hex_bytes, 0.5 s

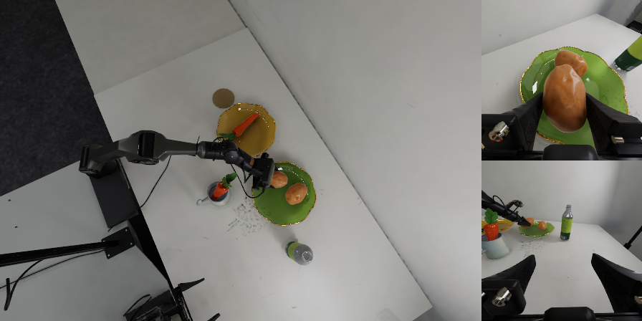R -100 790 -214, 87 24 44, 47 -11 -87, 100. L 123 885 169, 72 63 -29, -29 -10 -95, 63. Camera 955, 0 96 26, 100 0 0

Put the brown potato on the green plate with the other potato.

80080080080080080000077C82B89F7BF80C84AC7F
